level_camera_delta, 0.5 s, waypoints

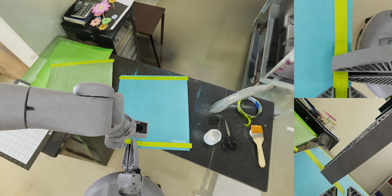R -92 667 135, 5 0 100, 72 -70 -4, 13. L -124 645 138, -6 100 1, -5 1 -100, 15. Camera 707, -4 89 45, 100 5 0

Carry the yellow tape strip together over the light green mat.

R502499501500500500488 L500500500500500500498
